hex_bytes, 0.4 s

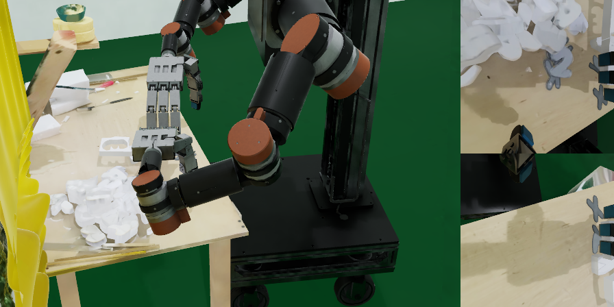R -138 1062 1764, 11 99 9, 57 -14 81, 137, tips -101 -34 149, -163 -199 128, -129 -212 130, -101 -231 127. L -138 1060 1452, 8 99 -9, -53 12 84, 141, tips -104 35 147, -157 205 127, -122 214 131, -92 231 129. Base. Camera 1107, 0 56 83, 100 0 0

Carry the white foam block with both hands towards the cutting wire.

84A8778088058067FF00E8008008008008008008008008008008008007B586E7F77FE8067FF007800800800800800800800800800800800800800800800
